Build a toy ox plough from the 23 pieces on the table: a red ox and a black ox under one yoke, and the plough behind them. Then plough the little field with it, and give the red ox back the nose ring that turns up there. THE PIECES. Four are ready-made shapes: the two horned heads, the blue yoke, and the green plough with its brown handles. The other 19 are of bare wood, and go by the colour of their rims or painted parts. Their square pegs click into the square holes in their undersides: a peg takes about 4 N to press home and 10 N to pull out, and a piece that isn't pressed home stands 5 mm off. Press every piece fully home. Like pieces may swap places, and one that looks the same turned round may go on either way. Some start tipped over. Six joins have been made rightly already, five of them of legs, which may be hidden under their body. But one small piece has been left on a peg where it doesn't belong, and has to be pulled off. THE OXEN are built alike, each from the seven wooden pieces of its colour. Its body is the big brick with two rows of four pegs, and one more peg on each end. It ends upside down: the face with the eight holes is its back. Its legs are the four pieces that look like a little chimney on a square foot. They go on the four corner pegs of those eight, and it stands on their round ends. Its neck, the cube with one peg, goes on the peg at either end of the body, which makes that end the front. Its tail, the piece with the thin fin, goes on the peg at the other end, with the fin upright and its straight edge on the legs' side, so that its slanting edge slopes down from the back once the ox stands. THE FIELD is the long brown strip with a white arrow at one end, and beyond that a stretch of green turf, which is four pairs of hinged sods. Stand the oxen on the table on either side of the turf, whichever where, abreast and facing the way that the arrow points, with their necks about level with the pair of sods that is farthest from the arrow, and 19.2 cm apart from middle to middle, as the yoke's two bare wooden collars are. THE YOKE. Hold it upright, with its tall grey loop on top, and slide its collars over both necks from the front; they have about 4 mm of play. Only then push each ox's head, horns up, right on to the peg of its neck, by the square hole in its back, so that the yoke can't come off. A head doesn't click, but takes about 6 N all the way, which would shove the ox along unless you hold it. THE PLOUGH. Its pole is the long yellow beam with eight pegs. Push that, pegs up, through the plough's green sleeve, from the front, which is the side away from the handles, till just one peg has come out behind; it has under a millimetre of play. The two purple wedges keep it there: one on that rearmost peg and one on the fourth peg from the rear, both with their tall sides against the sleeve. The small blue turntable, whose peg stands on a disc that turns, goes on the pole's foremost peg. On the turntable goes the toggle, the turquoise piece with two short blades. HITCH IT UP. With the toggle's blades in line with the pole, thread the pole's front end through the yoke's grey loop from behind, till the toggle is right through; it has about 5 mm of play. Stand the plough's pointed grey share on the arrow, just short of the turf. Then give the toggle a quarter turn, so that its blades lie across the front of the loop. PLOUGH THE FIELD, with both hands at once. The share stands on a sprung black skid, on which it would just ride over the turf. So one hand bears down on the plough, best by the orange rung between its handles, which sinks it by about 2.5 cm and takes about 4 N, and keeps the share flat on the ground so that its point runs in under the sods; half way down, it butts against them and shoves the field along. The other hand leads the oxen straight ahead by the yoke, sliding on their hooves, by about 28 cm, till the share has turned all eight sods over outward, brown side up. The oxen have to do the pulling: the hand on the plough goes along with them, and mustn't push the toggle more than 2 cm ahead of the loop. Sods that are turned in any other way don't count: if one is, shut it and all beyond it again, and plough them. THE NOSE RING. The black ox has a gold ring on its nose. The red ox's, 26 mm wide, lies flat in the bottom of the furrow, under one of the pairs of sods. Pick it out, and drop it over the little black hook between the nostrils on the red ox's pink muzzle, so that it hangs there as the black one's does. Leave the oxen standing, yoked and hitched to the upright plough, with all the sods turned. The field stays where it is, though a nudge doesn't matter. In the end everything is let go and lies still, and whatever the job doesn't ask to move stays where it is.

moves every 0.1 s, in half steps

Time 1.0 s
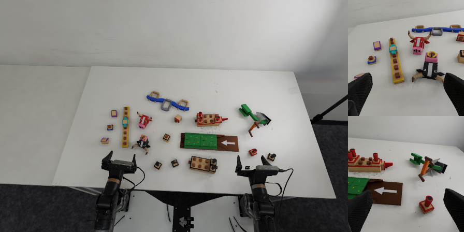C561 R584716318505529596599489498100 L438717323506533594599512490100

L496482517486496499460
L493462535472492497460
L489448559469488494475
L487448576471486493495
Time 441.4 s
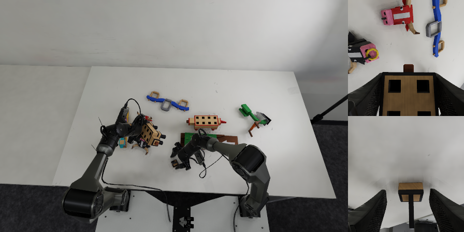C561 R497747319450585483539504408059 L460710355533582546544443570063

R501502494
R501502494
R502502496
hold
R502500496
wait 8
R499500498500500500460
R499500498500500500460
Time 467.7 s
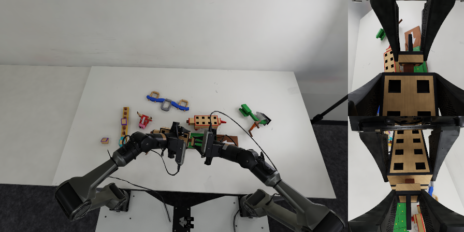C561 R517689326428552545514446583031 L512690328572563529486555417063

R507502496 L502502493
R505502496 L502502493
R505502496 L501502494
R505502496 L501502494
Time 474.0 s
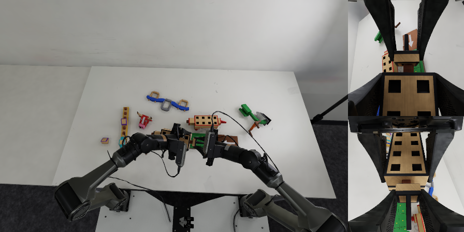C561 R518687325427552544513447584031 L513690325574562527485554417063

R506508501 L495506507
R506508501 L495506507
R509508498 L495506507
R512506498 L495506507
R512506498 L495506507
R509508498 L495504507
R506508498 L495504507
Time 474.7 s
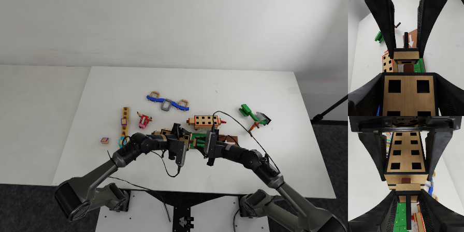C561 R519687325427552544513447584031 L513689326574562527485554417063

R504508499 L495504507
R504510499 L495506507
R504510499 L497506505
R504510499 L497504505
R504510499 L497504505
R504510499 L497506505
R504510499 L497504505
R504508499 L495506507
R504506499 L495506507
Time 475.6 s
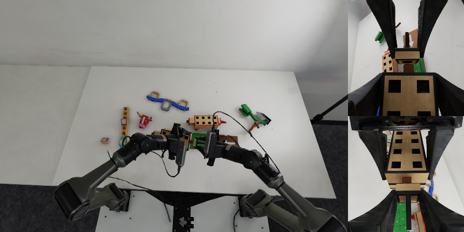C561 R519687325427552544513447584031 L513689326574562527485554417063

R503504500 L497504505
R502504499 L495504504
L495506504
L495506507
L495504507
L495506504
R499500498 L498502501
R499498498 L500500500500500500490
R496498498
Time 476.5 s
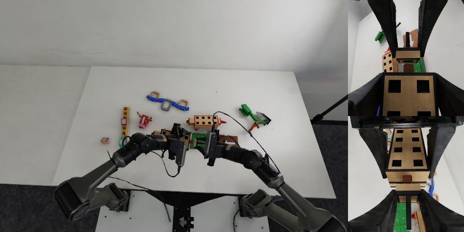C561 R519688325428553544513447584031 L513689326574562527485554417063

R496496498
R494494499
R497494503
R498492504
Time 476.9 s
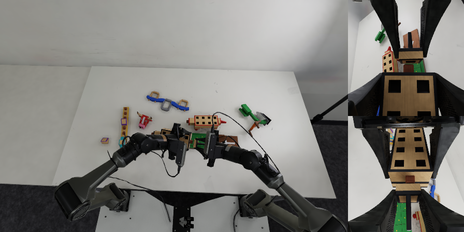C561 R519688324428554544512448584031 L513689326574562527485554417063

R498492504
R498492504
R498492504
R498492504
R498492504
R498492504
R498492504
R498494504
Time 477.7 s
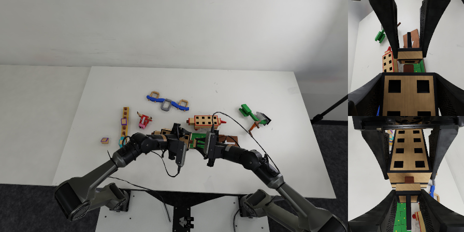C561 R519688324428553544512447584031 L513689326574562527485554417063

R500496503
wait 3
R497498503
R494498502
R494498502
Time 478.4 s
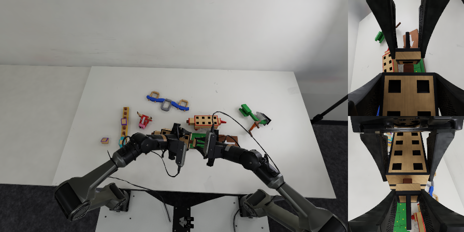C561 R519687324427552545513447584031 L513689326574562527485554417063

hold
R498504501
R498506501
R498506501
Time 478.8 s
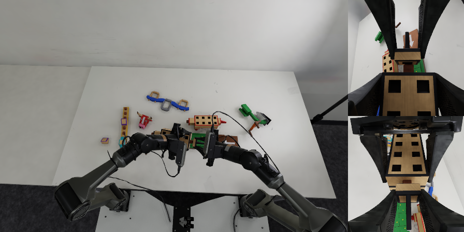C561 R518687324427552545513447584031 L513689326574562527485554417063

R498506501
R500506503
R500506503
R500506503
R500506503
R500506503
R500506503
R500506503
R500508503
R500510503
R498508501
R498508501
R498508501
R498510501
R498510501
R498508501
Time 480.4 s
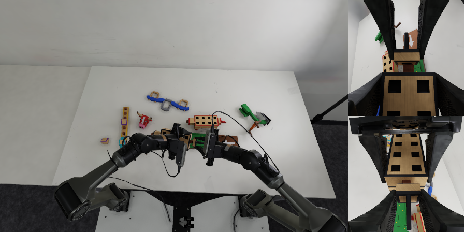C561 R518686324427552545513446583031 L513689326574562527485554417063

R500510500
R500510500
R500510500
R500510500
R499510498
R499510498
R500510500
R500512500496502498490
R500512500
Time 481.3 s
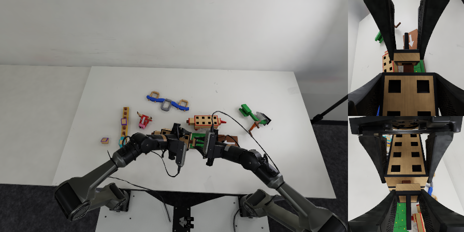C561 R518687325427552545513446583031 L513689326574562527485554417063

R500512500
R500512500
R500512497
R500512497
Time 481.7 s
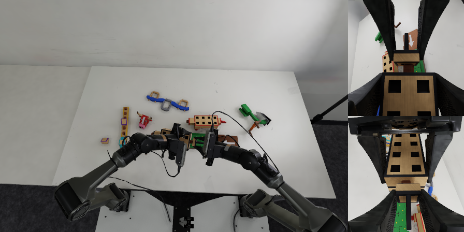C561 R518687325428552545514447583031 L513689326574562527485554417063

R502512499
R502512499
R502512499
R502512499
R500512497
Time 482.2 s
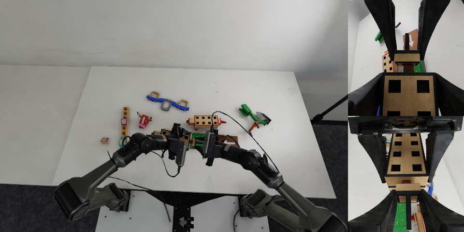C561 R518687325428552545514447584031 L513689326574562527485554417063

R502510499
R500506500
hold
hold
R497500500
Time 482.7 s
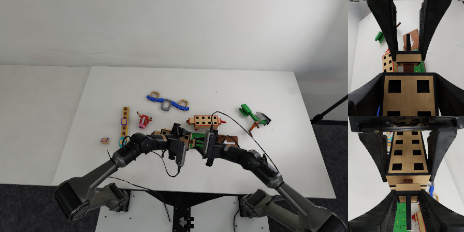C561 R518688324428553545513447584031 L513689326574562527485554417063

R497498500
R496498501
R494496502
R491494502
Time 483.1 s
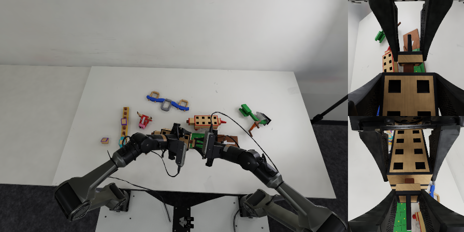C561 R518688324429554545513448584031 L512690326573562528485554417063

R491494502
R493492501
R493492501
R493492501
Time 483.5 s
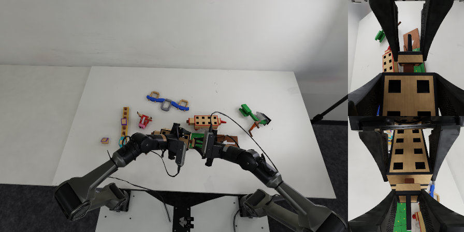C561 R518689325429554545513448584031 L512690326573562528486554417063

R493492501
R493492501
R493492501
R494492499
R494492499
R494492499
R494492499
R494492499
R494492499
R494492499
R497492500
R498490501
R500492500
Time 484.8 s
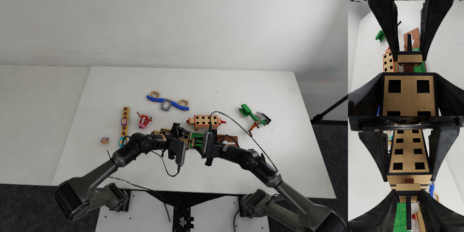C561 R518688325429554545513447584031 L512690326573562528486554417063

R500492500
R500494500
R500494500
R500496500
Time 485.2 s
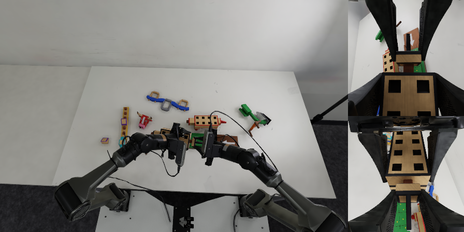C561 R517688325428554545513447584031 L512690326573562528486555417063

hold
hold
R504502502 L495504504
R504502502 L495504504
